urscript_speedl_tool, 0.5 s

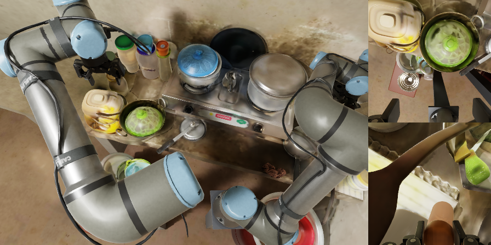R 753 930 562, 13 98 -17, -14 18 97, 37. L -281 617 483, -1 100 -6, 100 1 2, 87. Camera 1046, -1 88 47, 100 1 0

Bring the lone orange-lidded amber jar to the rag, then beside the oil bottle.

speedl(in_tool([-0.020, -0.053, -0.167, -0.07, -0.12, 0.13]), a=5) # right
rq_move(255) # right
speedl(in_tool([0.000, 0.000, 0.000, 0.00, 0.00, 0.00]), a=5) # left
rq_move(2) # left
